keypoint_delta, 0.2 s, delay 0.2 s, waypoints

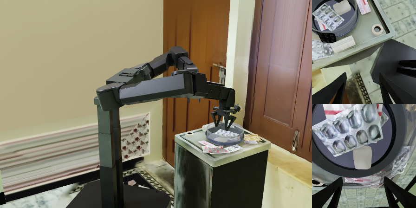R 329 717 1639, -11 98 -14, 56 -6 -82, 70. L 211 662 1869, 7 82 -56, -99 -1 -13, 54. Base. Camera 804, 0 34 94, 100 0 0

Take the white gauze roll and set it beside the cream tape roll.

R503506497504499495497500505 L500499500505500500496500499 B500500500
